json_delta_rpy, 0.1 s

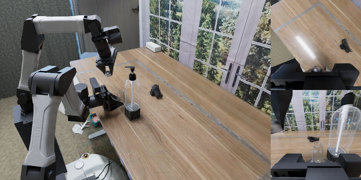R 395 29 41, 100 -10 0, -10 -100 1, 35. L 384 122 163, 34 31 -89, 74 -67 5, 31. Camera 97 -627 603, 42 71 -56, 86 -51 0

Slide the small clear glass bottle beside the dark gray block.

{"right": {"rotation": {"roll": 0.0, "pitch": 0.0, "yaw": 0.1}, "grip": 0.25}, "left": {"grip": 0.16}}
